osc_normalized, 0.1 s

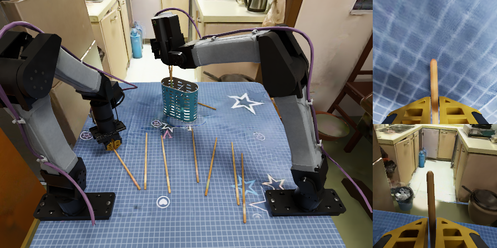R 459 76 291, 98 12 -16, 13 -99 7, 4. L 224 266 13, -2 1 -100, 57 -82 -2, 4. Camera -319 21 582, 76 -2 -65, -2 -100 0

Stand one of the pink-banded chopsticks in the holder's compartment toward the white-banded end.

[0.003, -0.015, -0.084, 0.013, 0.023, -0.004, 1.00, 0.000, 0.000, 0.000, 0.000, 0.000, 0.000, 1.00]
